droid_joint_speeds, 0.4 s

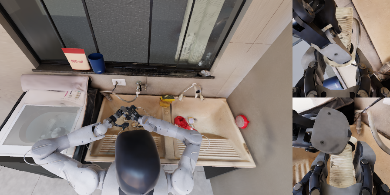R joints -5 -58 -5 -102 -5 9 1, 487 134 399, 47 88 -5, 88 -47 0, 50. L joints -23 -21 38 -128 114 1 -25, 495 140 411, 83 -54 -15, 14 45 -88, 60. Camera -86 -35 1292, 63 -1 -78, 3 -100 3

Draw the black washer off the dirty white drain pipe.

[0.00, 0.00, 0.00, 0.00, 0.00, 0.00, 0.00, 0.71, 0.01, 0.02, -0.01, 0.02, -0.05, 0.06, 0.04, 0.68]
